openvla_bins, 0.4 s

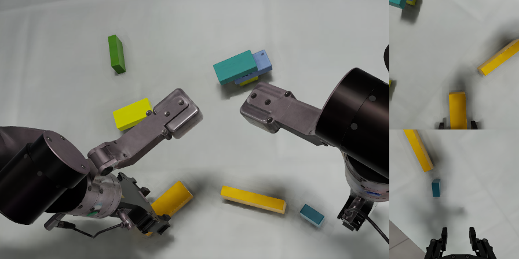R 203 83 580, 26 32 91, 60 -79 11, 36. L -63 110 711, 36 24 90, 60 68 -42, 46. Camera 710, -25 -33 -91

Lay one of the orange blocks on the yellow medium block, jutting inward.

128 128 128 128 128 128 128 136 131 142 128 128 128 166
